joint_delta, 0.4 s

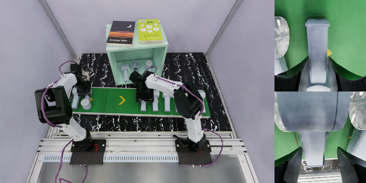R joints 45 120 93 -62 6 45, 264 -30 57, 10 -6 -99, -3 -100 5, 58. L joints 10 98 64 -42 3 8, 316 364 60, 25 0 -97, 4 -100 1, 30. Camera -117 8 853, 51 1 -86, 1 -100 -1

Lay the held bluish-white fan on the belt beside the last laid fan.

R495469650342392473501 L483366489424564562470
